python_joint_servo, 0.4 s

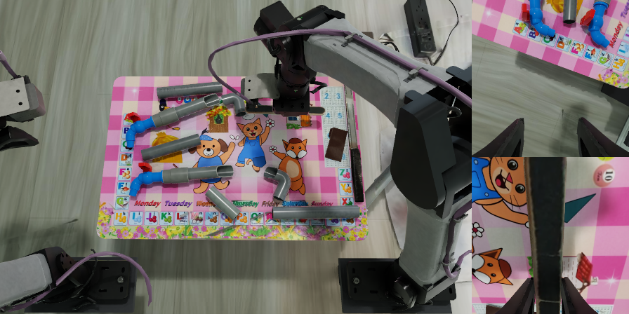R joints 31 125 97 -64 0 -58, 349 -102 59, -3 -2 -100, 100 -3 -3, 19. L joints 22 84 76 -83 20 92, 244 350 202, 11 -32 -94, -94 -35 1, 40. Camera 55 7 715, 27 0 -96, 0 -100 0
right.servo_j([0.537, 2.179, 1.685, -1.110, -0.001, -1.004])
right.gripper.move(0.019)
left.servo_j([0.390, 1.470, 1.323, -1.443, 0.347, 1.614])
left.gripper.move(0.040)

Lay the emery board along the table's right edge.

right.servo_j([0.496, 2.101, 1.596, -1.088, -0.004, -0.640])
right.gripper.move(0.014)
